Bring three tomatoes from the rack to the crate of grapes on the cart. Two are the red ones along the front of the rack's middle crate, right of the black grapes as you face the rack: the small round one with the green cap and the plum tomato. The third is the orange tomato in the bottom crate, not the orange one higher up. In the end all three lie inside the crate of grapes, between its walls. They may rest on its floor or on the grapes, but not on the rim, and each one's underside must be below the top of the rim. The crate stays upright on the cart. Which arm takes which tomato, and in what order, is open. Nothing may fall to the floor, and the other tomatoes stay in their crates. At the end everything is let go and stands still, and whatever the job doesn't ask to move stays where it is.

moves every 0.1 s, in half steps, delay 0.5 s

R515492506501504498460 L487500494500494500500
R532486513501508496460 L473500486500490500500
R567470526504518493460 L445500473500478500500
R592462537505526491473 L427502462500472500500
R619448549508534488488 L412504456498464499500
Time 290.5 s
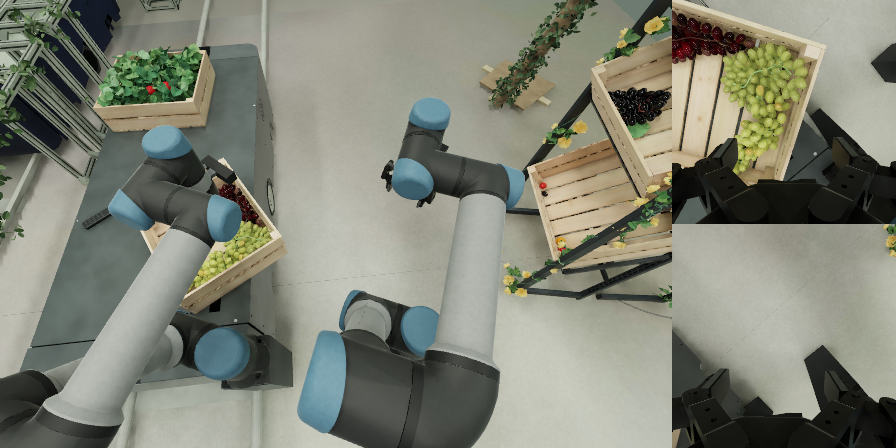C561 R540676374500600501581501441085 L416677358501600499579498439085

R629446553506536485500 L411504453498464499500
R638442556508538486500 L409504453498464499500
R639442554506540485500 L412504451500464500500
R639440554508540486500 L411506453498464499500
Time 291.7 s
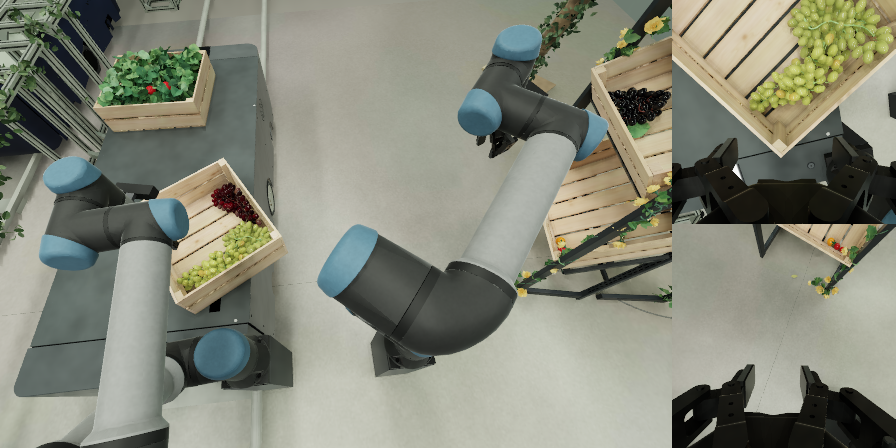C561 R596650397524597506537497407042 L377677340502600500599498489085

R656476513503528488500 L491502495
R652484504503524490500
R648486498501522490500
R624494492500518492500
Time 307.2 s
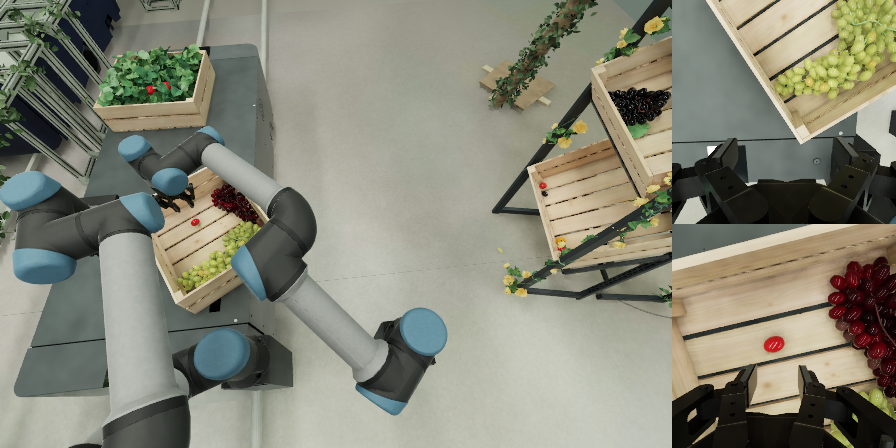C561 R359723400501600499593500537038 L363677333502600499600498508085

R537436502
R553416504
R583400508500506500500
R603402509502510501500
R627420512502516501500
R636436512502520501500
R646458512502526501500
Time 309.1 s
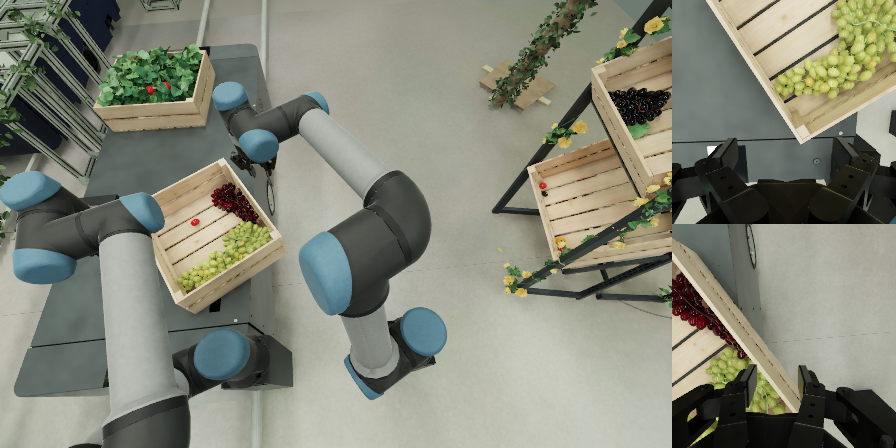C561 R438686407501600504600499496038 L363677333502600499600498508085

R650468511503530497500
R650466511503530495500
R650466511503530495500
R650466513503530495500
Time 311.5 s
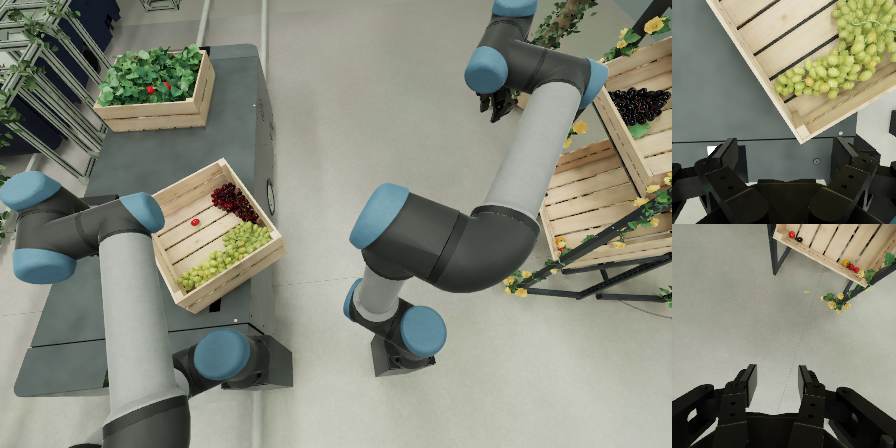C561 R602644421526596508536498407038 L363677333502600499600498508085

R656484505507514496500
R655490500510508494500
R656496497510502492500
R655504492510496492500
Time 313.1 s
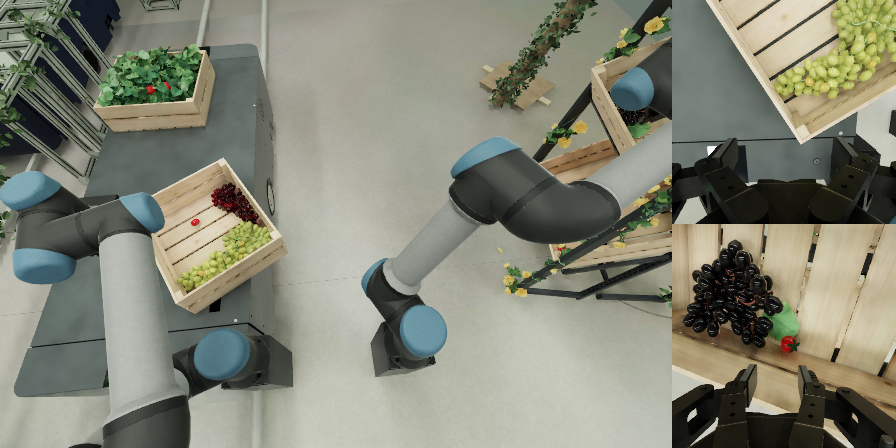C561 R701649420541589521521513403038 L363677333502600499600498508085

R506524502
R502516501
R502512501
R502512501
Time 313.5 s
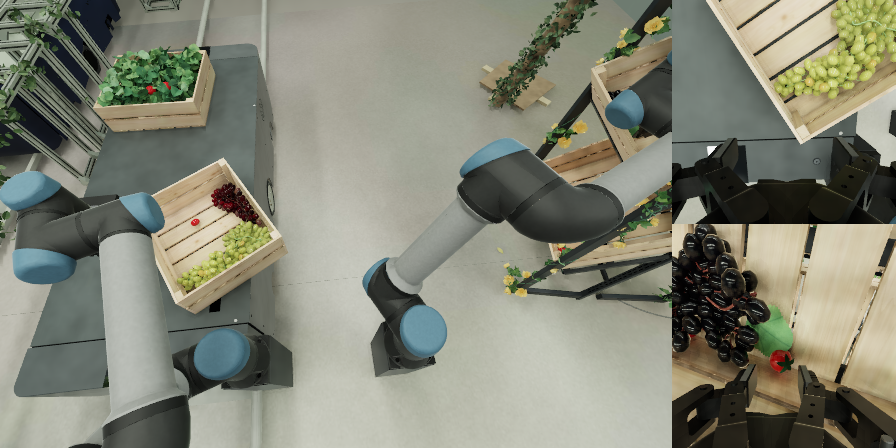C561 R709662421541589521521513403038 L363677333502600499600498508085

R502512501
R502508501
R500504500
R500504500
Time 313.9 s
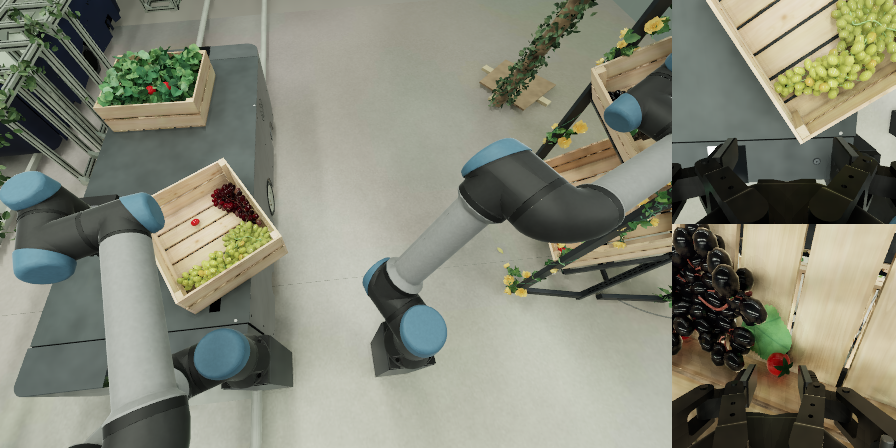C561 R710664421540589521521513403038 L363677333502600499600498508085

hold
hold
hold
hold
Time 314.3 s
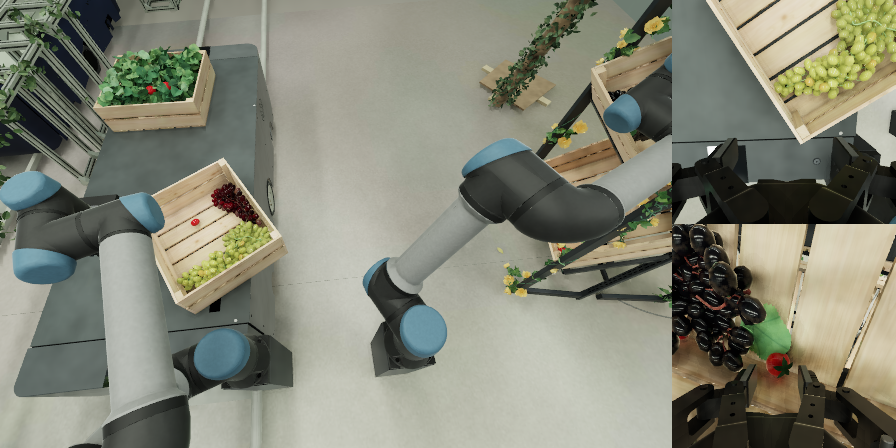C561 R710665421540589521521513403038 L363677333502600499600498508085

R504506501
R507512504
R509516505
R509514505
R510514503
R510516503
R510516503
R509516505
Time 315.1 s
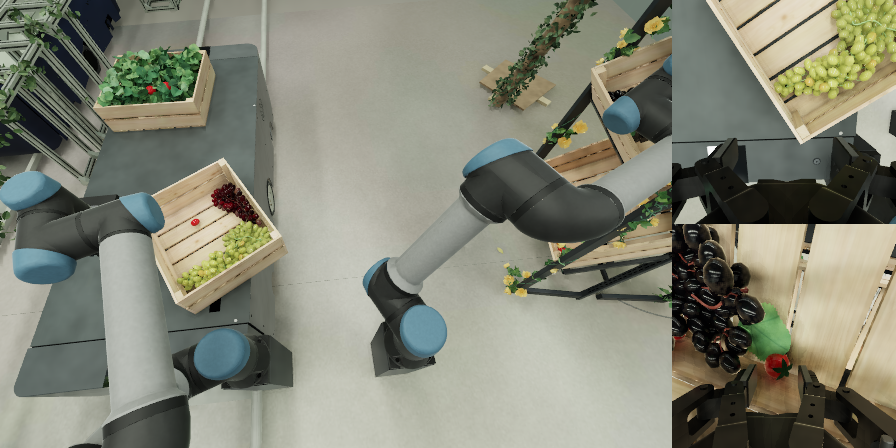C561 R711667421540589521521513403038 L363677333502600499600498508085

R509514505
R507512504
R506506502
R504502501
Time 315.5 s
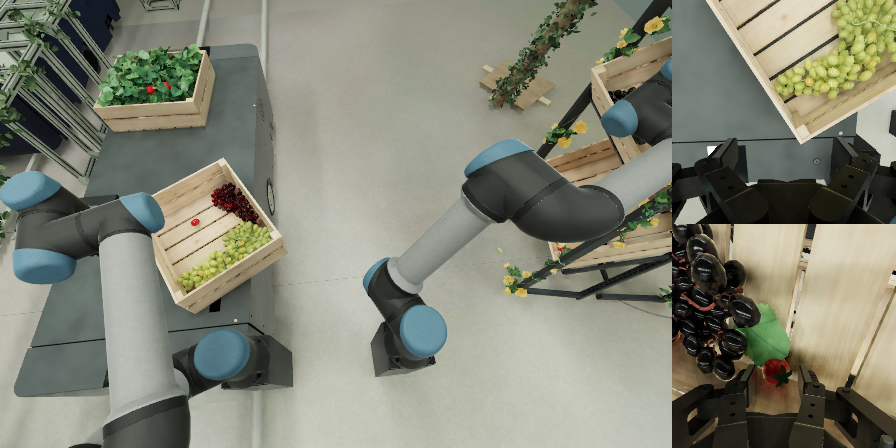C561 R712670422540589521521513403038 L363677333502600499600498508085

hold
hold
hold
R500498500
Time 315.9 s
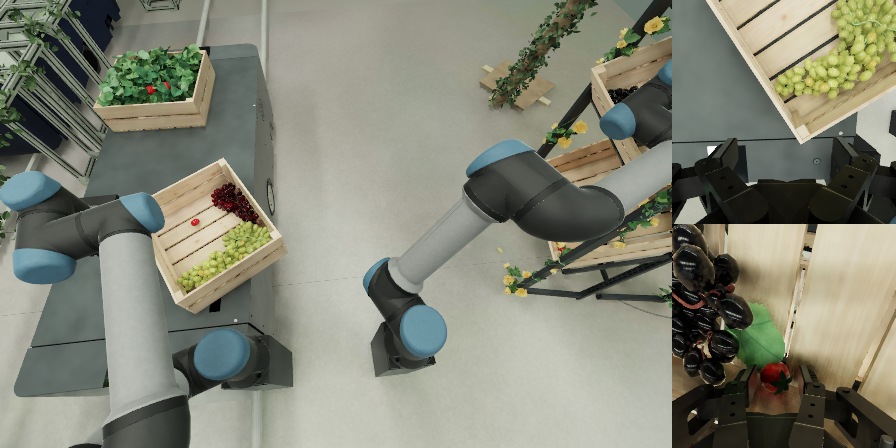C561 R713673423540589521521513403038 L363677333502600499600498508085

R500498500502500501462
R500498500502500501462
R500498500500500500463
R498498499500500500470
R498498499500500500470
R498498501500500500470
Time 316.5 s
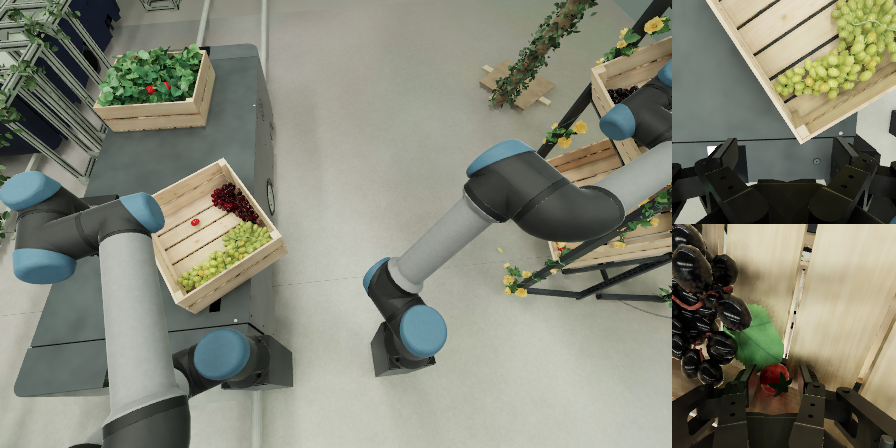C561 R714673423540589521521513403038 L363677333502600499600498508085

hold
hold
hold
hold
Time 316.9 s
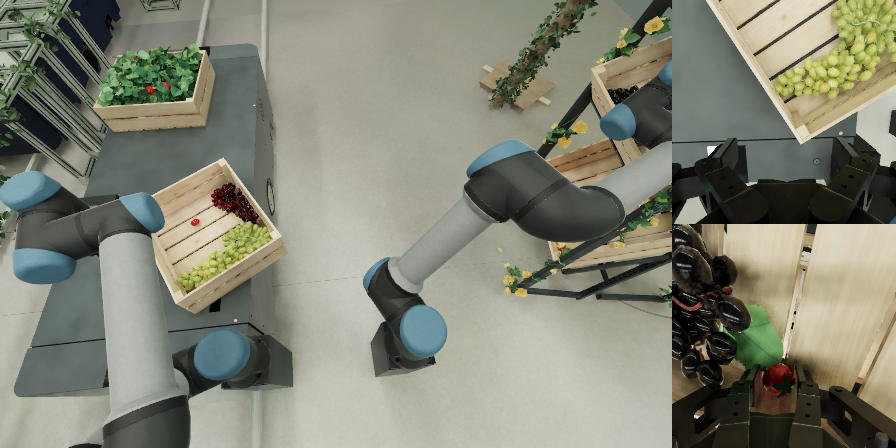C561 R714673423540589521521514403030 L363677333502600499600498508085

R494482498
R486466498
R470432496
R456408494
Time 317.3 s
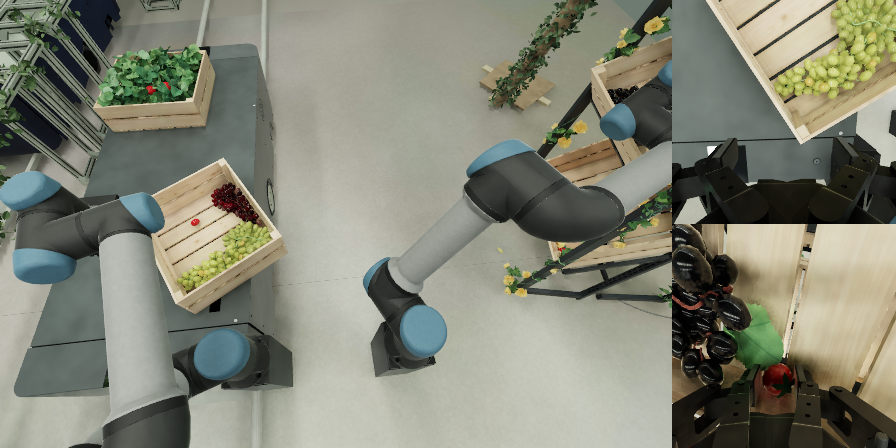C561 R714673422540589521521513403030 L363677333502600499600498508085

R436378493
R423366492
R402370494498502499490
R391382498
R367420503493504504490
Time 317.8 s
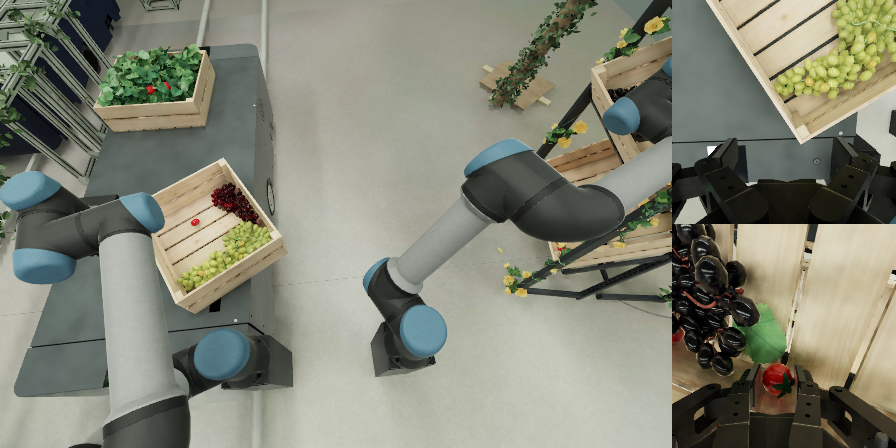C561 R710666422539590521521513403030 L363677333502600499600498508085

R353448508490506506490
R340480511488508507490
R340492511490506508490
R339506506489500510490
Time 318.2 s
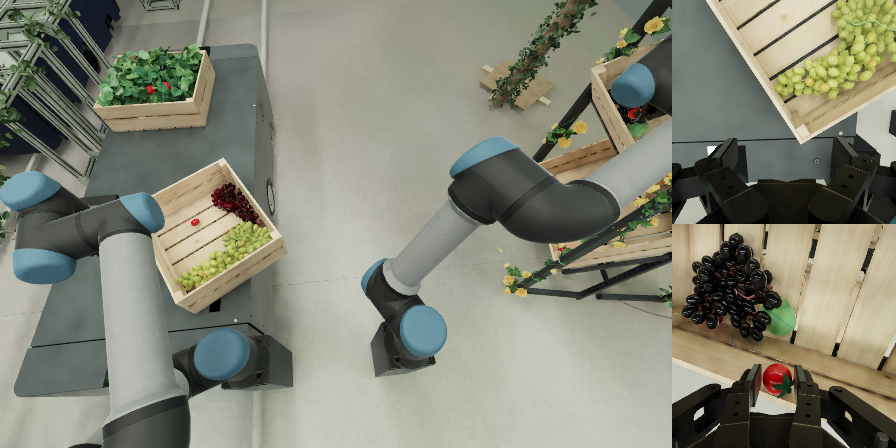C561 R698646421539590521521513403030 L363677333502600499600498508085

R339510504490496508490
R341518499490490506490
R339524496490488506490
R341528490492482506490
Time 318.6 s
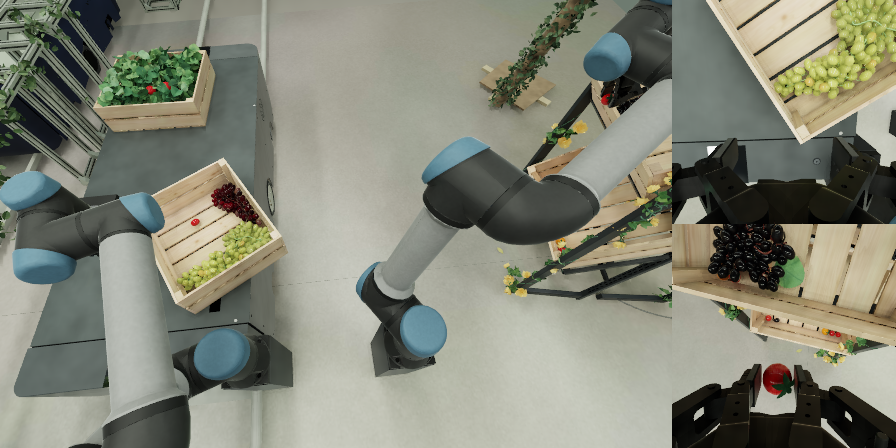C561 R669636422536592513517507402030 L363677333502600499600498508085

R341530490492480506490
R344534487493476504490
R344538487493476504490
R345540483495472505490
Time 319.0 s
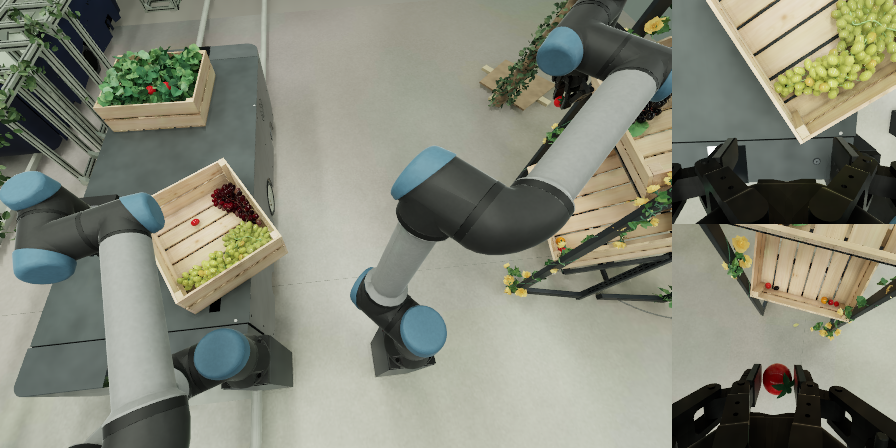C561 R640638423532595508520502402030 L363677333502600499600498508085

R345540483495472505490
R345540483495470505490
R345542483495468505490
R348544482495466505490
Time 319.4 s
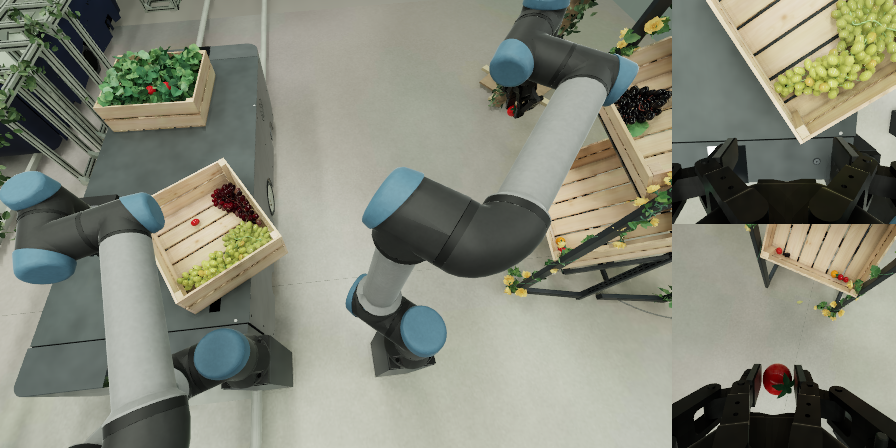C561 R611644421527596507532498405030 L363677333502600499600498508085

R348544482495466505490
R346544481495466505490
R346544481496466507490
R346544481496466507490
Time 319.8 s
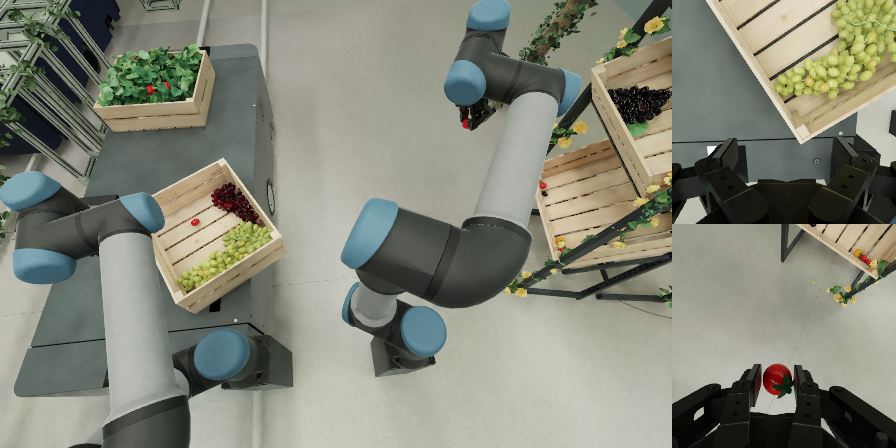C561 R582651419523597508549496413030 L363677333502600499600498508085

R348544482495468505490
R348544480495468505490
R348546480495466505490
R346548481495466505490
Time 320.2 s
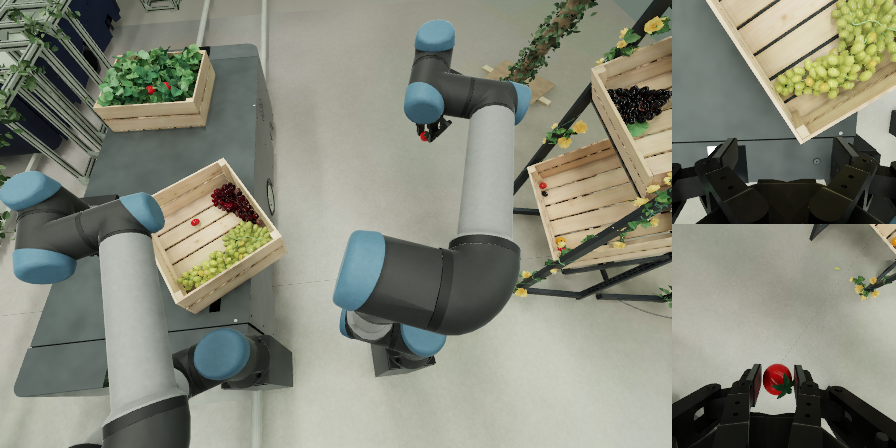C561 R554659415518598509567495426030 L363677333502600499600498508085

R346548481495466505490
R346548481495468505490
R348548480495468505490
R348548482495468505490
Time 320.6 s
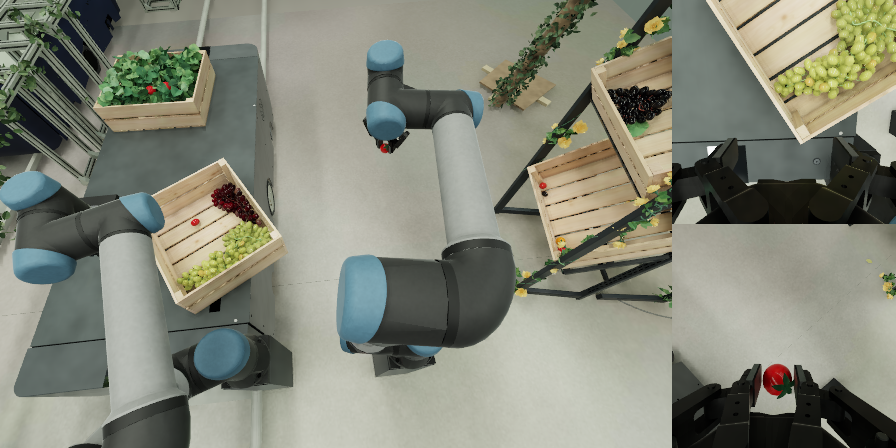C561 R526667412512599509581496441030 L363677333502600499600498508085

R346544481495468505490
R345542483495470505490
R345540483495470503490
R345538483497472503490
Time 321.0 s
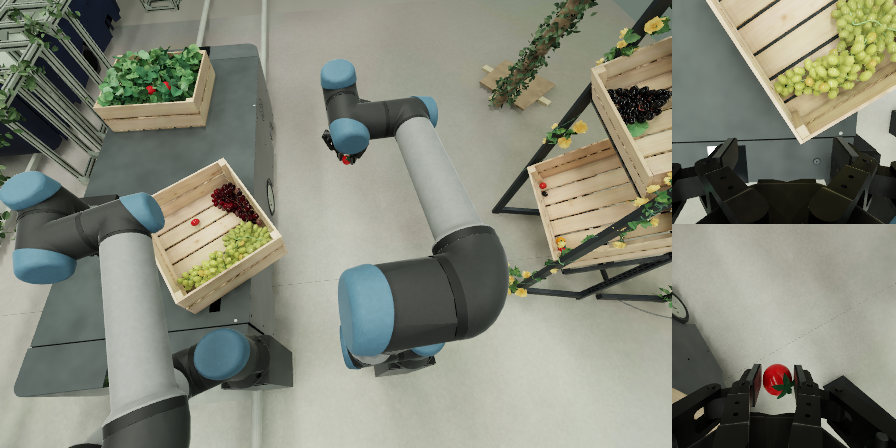C561 R498675409507599508591497460030 L363677333502600499600498508085

R343536483498470501490
R343534483498472501490
R343534483496472501490
R343532483496472501490
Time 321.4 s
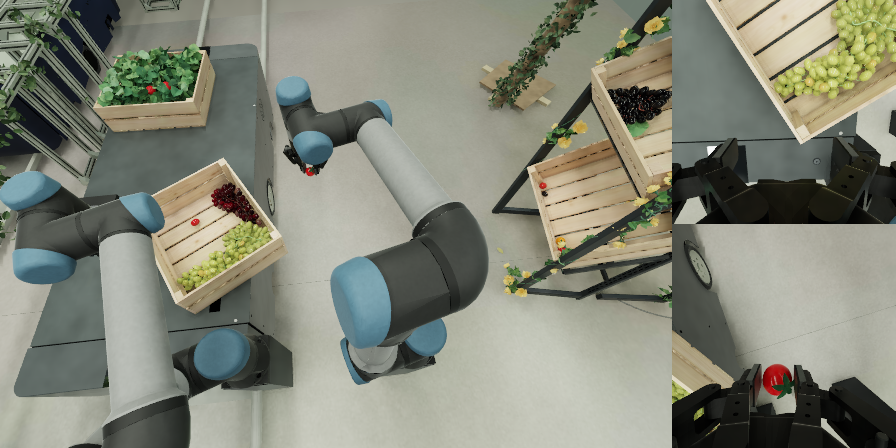C561 R470683405503600506598498479030 L363677333502600499600498508085

R343532483496472501490
R344532481498472499490
R344536481498472499490
R348548480496472499490
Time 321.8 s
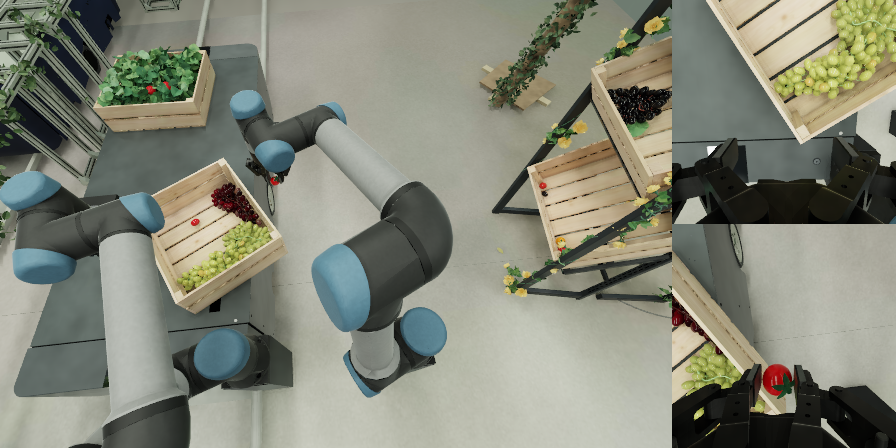C561 R445689402502600505600499495030 L363677333502600499600498508085

R351558483496474499490
R364580482496478499490
R372596484498480499490
R392618485498484499490
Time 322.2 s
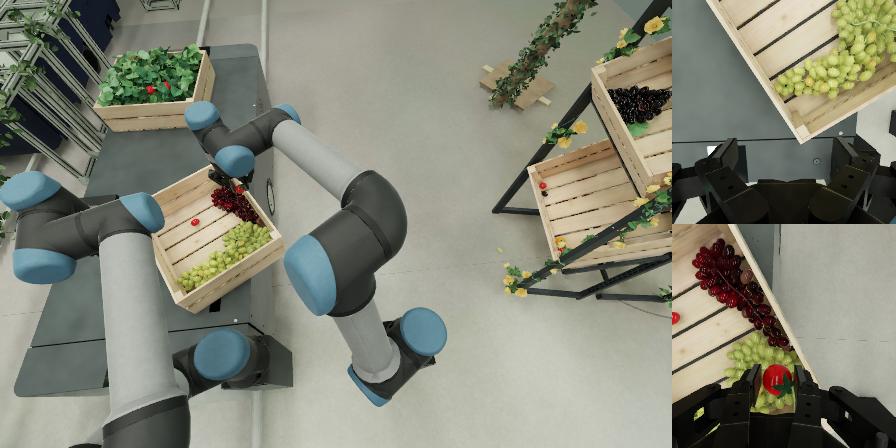C561 R413695398500600503599499514030 L363677333502600499600498508085

R404628487498486499490
R430634490498492499490
R444632493
R464614495
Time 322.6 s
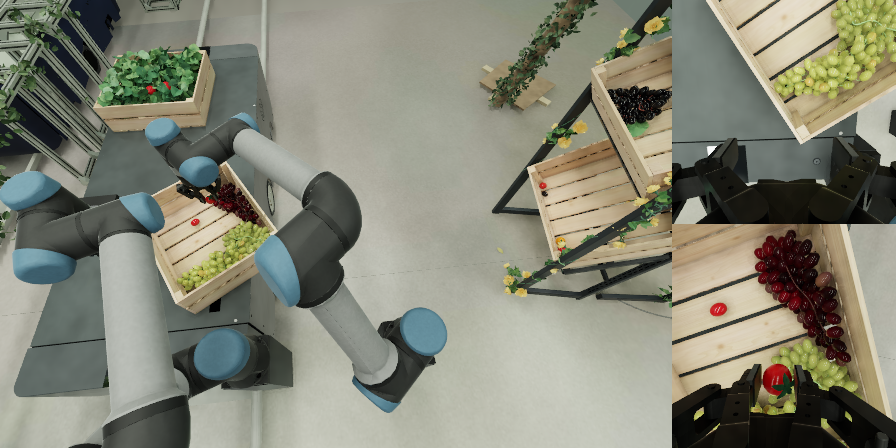C561 R387706395501600501596499530030 L363677333502600499600498508085

R472598497
R484566498
R488550497
R495524497
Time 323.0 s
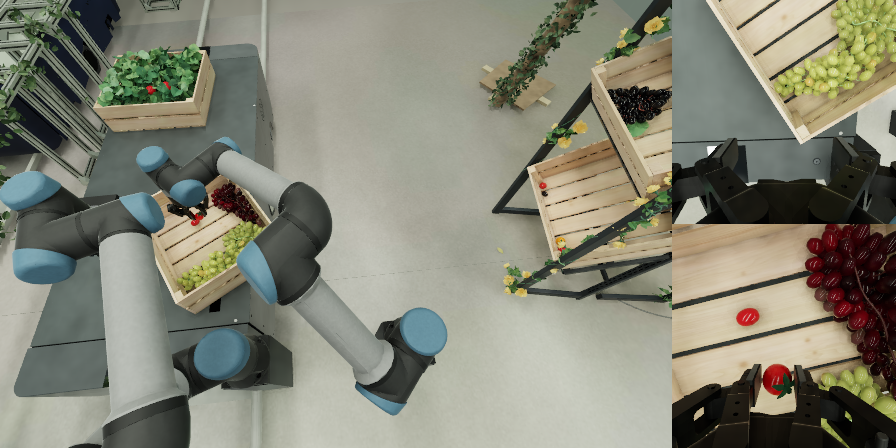C561 R371729393501600500593499537030 L363677333502600499600498508085

R497514497
R499506498
R499506498
R499506498
